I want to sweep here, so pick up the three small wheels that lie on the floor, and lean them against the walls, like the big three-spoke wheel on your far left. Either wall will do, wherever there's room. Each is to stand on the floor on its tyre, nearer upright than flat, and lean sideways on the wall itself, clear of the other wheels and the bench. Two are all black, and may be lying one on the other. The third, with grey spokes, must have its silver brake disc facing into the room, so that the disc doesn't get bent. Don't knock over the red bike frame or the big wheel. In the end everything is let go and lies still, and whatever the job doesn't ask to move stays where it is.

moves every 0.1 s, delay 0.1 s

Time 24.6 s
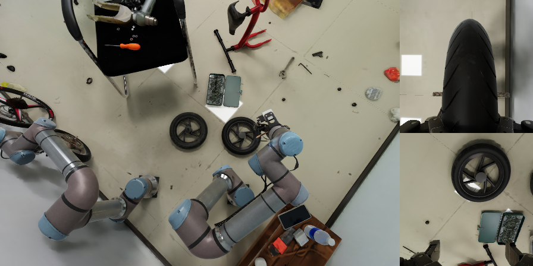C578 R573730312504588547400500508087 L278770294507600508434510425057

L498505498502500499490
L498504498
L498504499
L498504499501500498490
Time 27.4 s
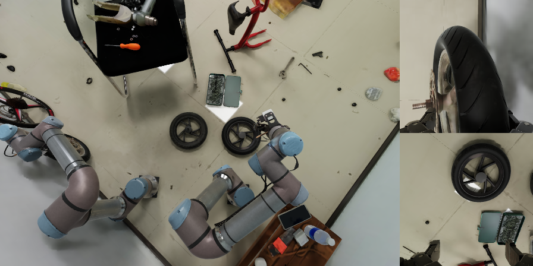C578 R573730312504588547400500508087 L270775285490599488435484426088

L485501483485500514500
L487495485487500512500
L490488488488500511500
L495483494491500508500
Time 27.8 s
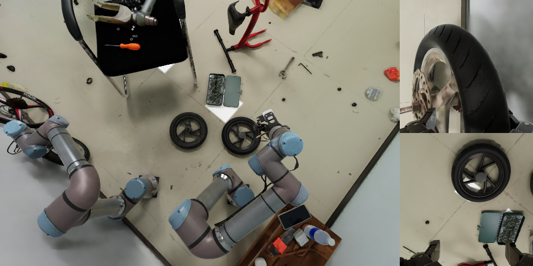C578 R573730312504588547400500508087 L267775281479595476438468429088

L499479498493500505500
L501482500496500503500
L503480504498500502500
L505480506
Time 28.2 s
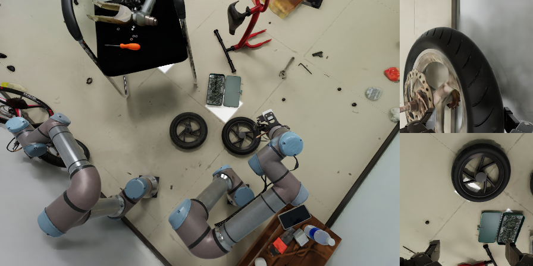C578 R573730312504588547400500508087 L266771280474592470439461431088

L505483506
L507482507
L507482508
L507484507
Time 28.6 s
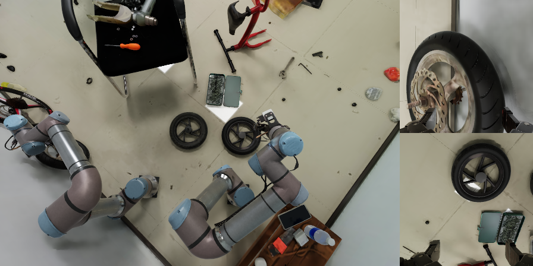C578 R573730312504588547400500508087 L267767282474592470440460431088

L507483508
L508482508
L506484507
L507483508
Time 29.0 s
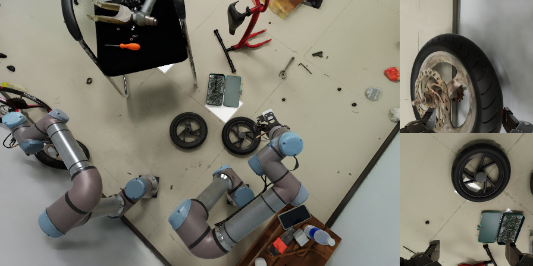C578 R573730312504588547400500508087 L269764283474592470440460431088

L508482508
L507485507
L507483508
L508482509
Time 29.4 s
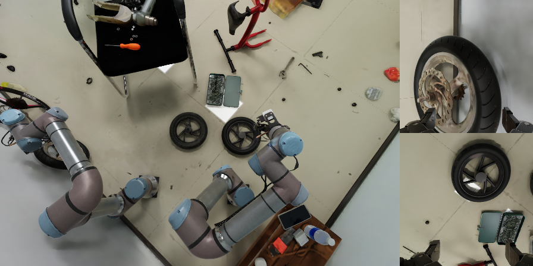C578 R573730312504588547400500508087 L270760285474592470440460431088

L507485508
L505488506
L503492503
L502495502
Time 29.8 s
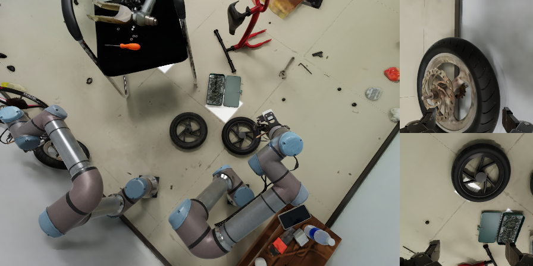C578 R573730312504588547400500508087 L272756287474592470440460431088

L501497501
L501498501
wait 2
R499503504500499501500
R496510514499497504500
R490523529497493509500
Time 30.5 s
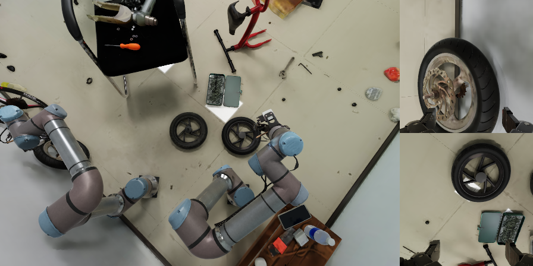C578 R573730312504588547400500508087 L272756287474592470440460431088

R482539546495488515500
R469557563492484521500
R454575576489481526500
R436592583486478530500
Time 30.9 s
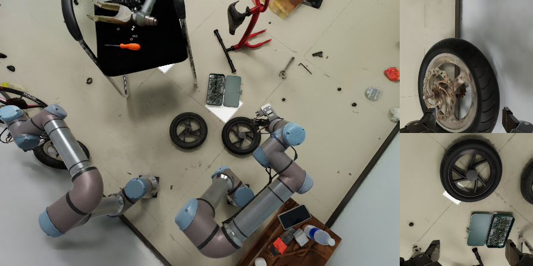C578 R569739322490590543401489499087 L272755287474592470440460431088

R445576565488483524500
R430588563486482525500
R415600557484482526500
R429581543486486521500
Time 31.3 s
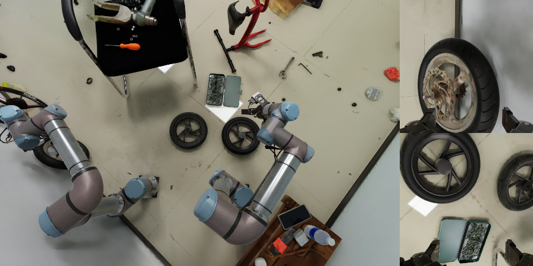C578 R555759339464588530407467486087 L272755287473592470440460431088

R413595538483484522500
R401604529481484522500
R419584520485487517500
R410592512483487518500
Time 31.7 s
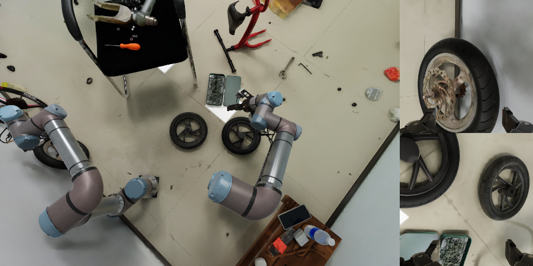C578 R535781349445583512417448480087 L272755287473592470440460431088

R408593502482488517500
R427573499485491513500
R427573493485491512500
R436564489487492510500
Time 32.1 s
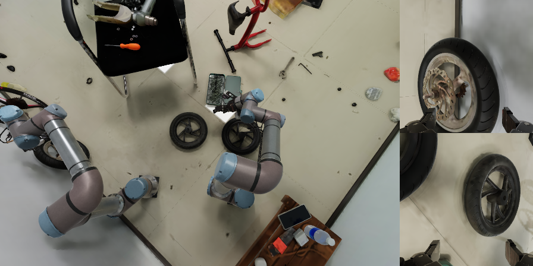C578 R514802351434575495427434481087 L272755287473592470440460431088

R447552489489494508500
R463537491492495505500
R477522495495497503500
R488512497498499501500
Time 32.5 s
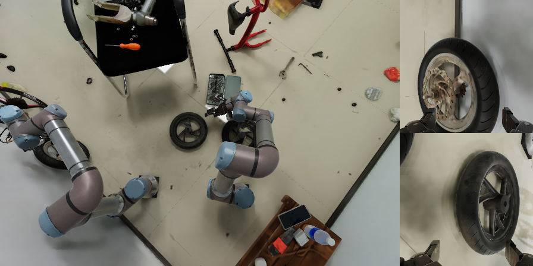C578 R501815348429569484433428483087 L272755287473592470440460431088

R494505499
R497502500
R499502500
R499501499
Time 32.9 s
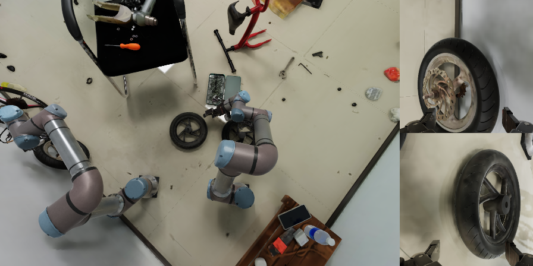C578 R499817348429569483434427483087 L272755287473592470440460431088

hold
hold
R498504495499500500485
R497506490499500500485
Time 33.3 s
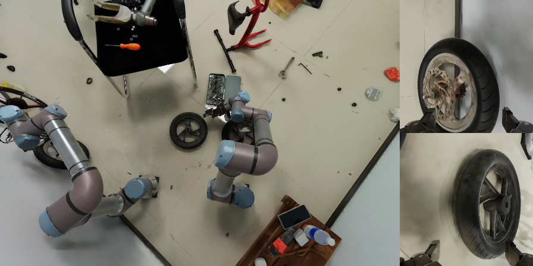C578 R499817348429569483433427484087 L272755287473592470440460431088

R497506490500500500485
R496508487
R496508485
R497507487
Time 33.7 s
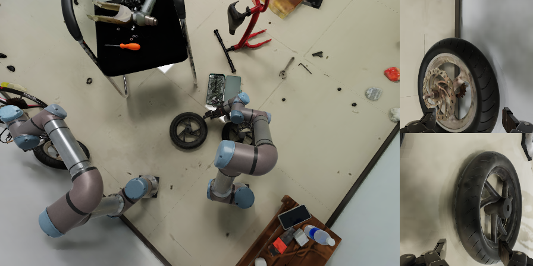C578 R498819346429568483433427484072 L272755287473592470440460431088

R496508485
R496508485
R497507487
R496507487
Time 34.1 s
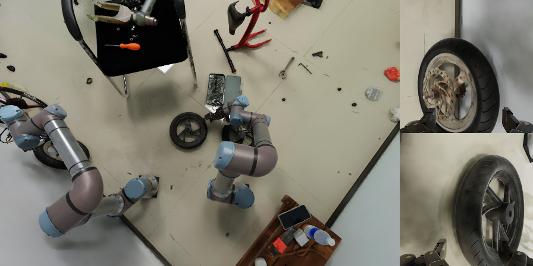C578 R497821342429569483433427484072 L272755287473592470440460431088

R496507487
R496507487
R496507487
R496506488
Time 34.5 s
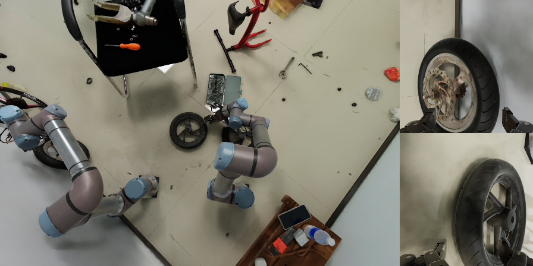C578 R497823339429569483433427484072 L272755287473592470440460431088

R496506488
R496505489
R496505490
R496504492
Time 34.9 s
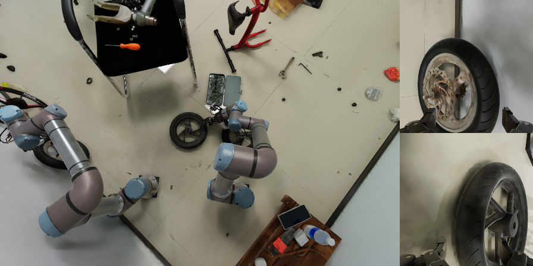C578 R496824336429569483433427484072 L272755287473592470440460431088

R496504493
R496503493
R496503494
R496502494
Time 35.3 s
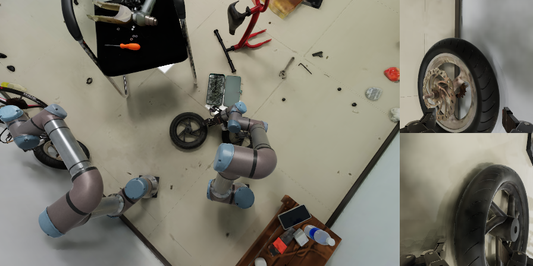C578 R495825334429569483433427484072 L272755287473592470440460431088

R497502495
R496501496
R496501498
R496500498
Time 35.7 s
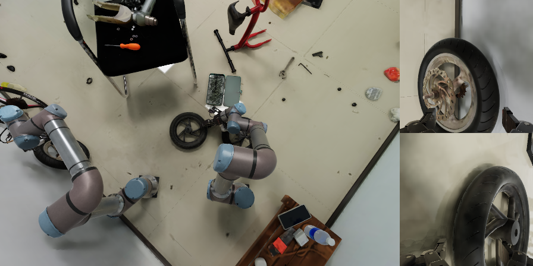C578 R494826333429569483433427484072 L272755287473592470440460431088

R496500499
R496500499
R496500499
R496500499
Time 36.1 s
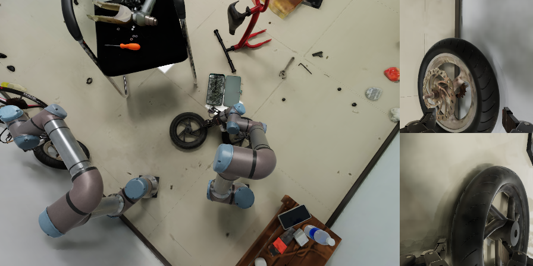C578 R493826332429569483433427484072 L272755287473592470440460431088

R496500499
R496500499
R496499499
R496499499
